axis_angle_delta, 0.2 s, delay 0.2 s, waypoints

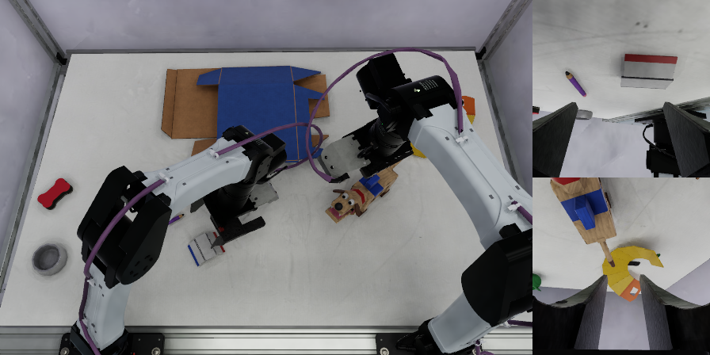R 360 -222 173, 18 4 -98, 86 47 18, 34. L 245 130 56, -13 30 -94, -86 -51 -4, 88. Camera -25 -3 869, 42 1 -91, 0 -100 -1

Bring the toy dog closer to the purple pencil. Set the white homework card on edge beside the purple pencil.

right position: -1.3 1.1 -1.9; rotation: -0.11 0.67 0.73 11.3; gripper: 3.4
left position: -1.2 0.4 0.1; rotation: 0.46 0.84 -0.28 4.7
